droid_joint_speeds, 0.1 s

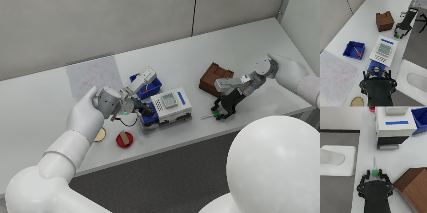R joints 79 36 -113 -48 53 -13 64, 506 -170 17, -5 64 -77, 100 7 0, 38. L joints -94 40 112 -79 -76 28 -26, 549 104 113, 31 -54 -78, -87 -50 0, 18. Camera -76 235 1119, 51 -15 -84, -28 -96 0

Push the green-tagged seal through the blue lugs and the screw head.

[0.00, 0.00, 0.00, -0.01, 0.00, 0.00, -0.01, 0.53, -0.01, -0.29, 0.16, 0.62, 0.46, -0.57, -0.97, 1.00]
